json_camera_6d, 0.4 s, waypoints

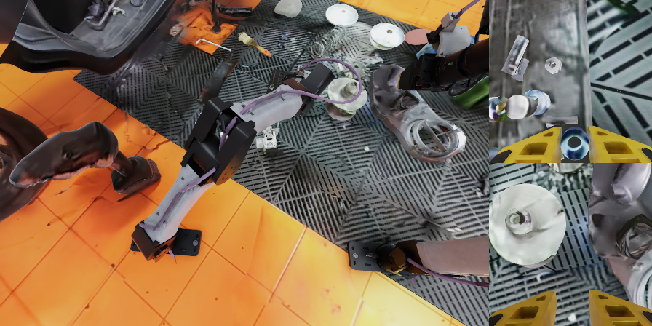R 421 -203 443, 7 -15 99, 100 7 -6, 23. L 169 -226 641, 9 -37 93, 96 29 2, 17. Camera 565, -3 -31 -95
{"right": {"position": [0.421, -0.203, 0.443], "rotation": [0.058, -0.986, -0.157, 0.996, 0.068, -0.055], "gripper": 0.023}, "left": {"position": [0.169, -0.226, 0.641], "rotation": [0.276, -0.884, -0.378, 0.957, 0.290, 0.020], "gripper": 0.017}}

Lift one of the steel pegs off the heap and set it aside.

{"right": {"position": [0.373, -0.231, 0.470], "rotation": [-0.044, -0.975, -0.219, 0.999, -0.041, -0.018], "gripper": 0.022}, "left": {"position": [0.145, -0.272, 0.591], "rotation": [0.221, -0.869, -0.443, 0.964, 0.263, -0.034], "gripper": 0.000}}
